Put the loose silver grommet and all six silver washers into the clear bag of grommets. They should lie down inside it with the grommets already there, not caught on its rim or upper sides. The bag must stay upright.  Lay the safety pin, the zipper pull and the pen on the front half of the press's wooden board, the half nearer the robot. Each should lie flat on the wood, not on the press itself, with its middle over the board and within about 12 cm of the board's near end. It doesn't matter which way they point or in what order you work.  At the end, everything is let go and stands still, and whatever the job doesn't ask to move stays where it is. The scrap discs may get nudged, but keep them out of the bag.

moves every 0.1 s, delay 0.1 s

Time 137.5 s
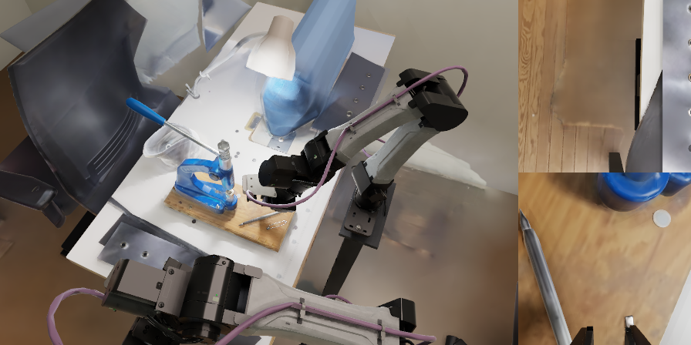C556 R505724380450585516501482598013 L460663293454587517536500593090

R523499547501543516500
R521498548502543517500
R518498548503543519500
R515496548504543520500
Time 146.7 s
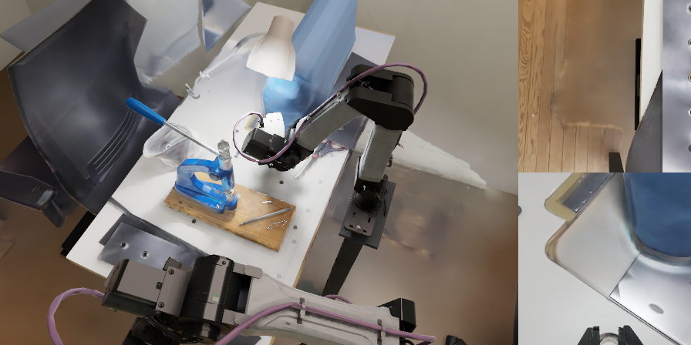C556 R506726427480567572597503524008 L460663293454587517536500593090

R430447472478461509500
R427444475478463509500
R428444474477463508500
R430451476477462506500
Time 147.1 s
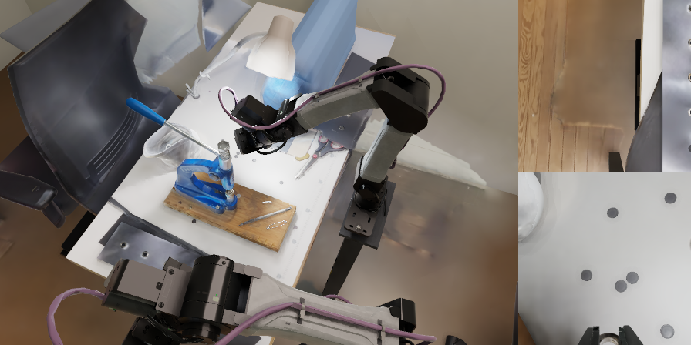C556 R486713420454579541582520554008 L460663293454587517536500593090

R434457478477462504500
R440464483477463503500
R445466486476463503500
R449473494478467503500
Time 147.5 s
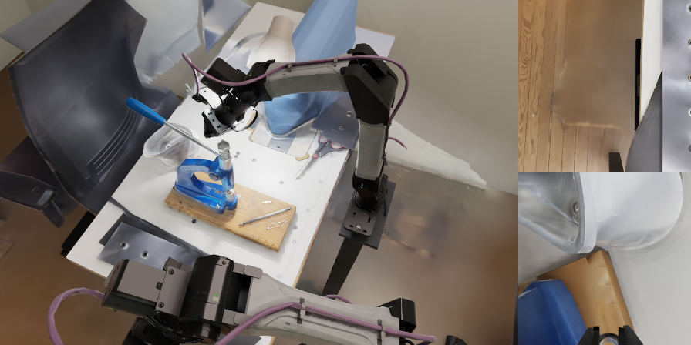C556 R465703418445584502560538571008 L460663293454587517536500593090

R452478501480470502500
R457488507487478501500
R462494511494484501500
R470505506502492499500
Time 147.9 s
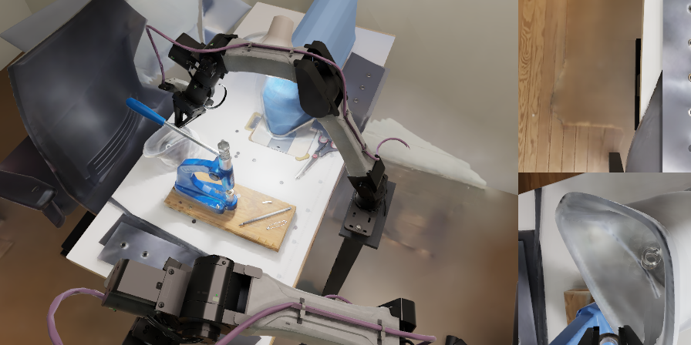C556 R448700422447581474543552574008 L460663293454587517536500593090

R473511503508497498500
R480515499511500497500
R481515496514502497500
R485511495514502497500
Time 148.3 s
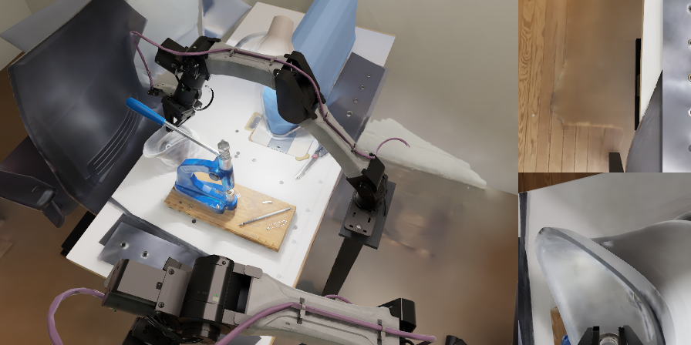C556 R441708424454584471541549577008 L460663293454587517536500593090

R487507497514503498500
R489505500511503499500
R491505502509503500500
R491501503507502502500
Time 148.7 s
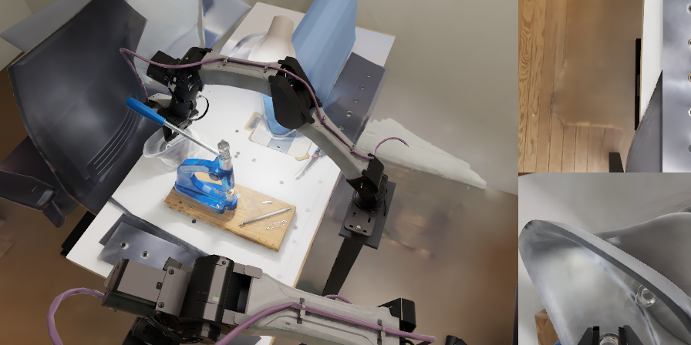C556 R440712420459588477544541580008 L460663293454587517536500593090

R491498502506501503500
R490495502505501503500
R491494502505501503500
R492494502505501503500
